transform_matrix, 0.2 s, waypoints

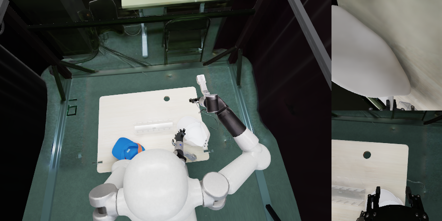R 519 -264 279, 52 10 -85, 12 -99 -4, 58. L 383 -159 41, 79 -18 -58, -29 72 -63, 6. Camera 68 -42 1275, 37 -2 -93, -10 -100 -2
right matrix: 0.848 0.119 0.517 0.519 0.078 -0.992 0.100 -0.264 0.525 -0.044 -0.850 0.279; gripper: 0.058
left matrix: -0.534 -0.291 0.794 0.383 -0.667 0.722 -0.184 -0.159 -0.519 -0.628 -0.580 0.041; gripper: 0.006

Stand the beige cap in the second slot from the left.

right matrix: 0.848 0.117 0.517 0.519 0.077 -0.992 0.098 -0.264 0.525 -0.043 -0.850 0.279; gripper: 0.059
left matrix: -0.534 -0.292 0.793 0.382 -0.671 0.717 -0.188 -0.158 -0.514 -0.633 -0.579 0.051; gripper: 0.000
